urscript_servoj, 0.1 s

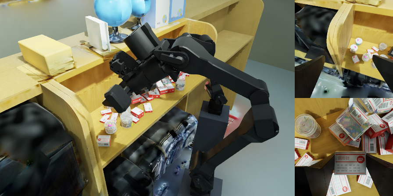R joints 26 110 81 -47 22 61, 395 -107 77, 36 -24 -90, -60 -80 -3, 48. L joints 3 65 86 -61 2 3, 297 241 345, 77 1 -64, 0 -100 -1, 86. Camera 35 667 697, 28 -75 -60, -94 -35 0
servoj([0.4585, 1.9261, 1.4212, -0.8278, 0.3870, 1.0686]) # right
rq_move(113) # right
servoj([0.0553, 1.1270, 1.4968, -1.0648, 0.0348, 0.0468]) # left
rq_move(0) # left

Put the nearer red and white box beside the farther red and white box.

servoj([0.4777, 1.8438, 1.3164, -0.6895, 0.4027, 0.9074]) # right
rq_move(129) # right
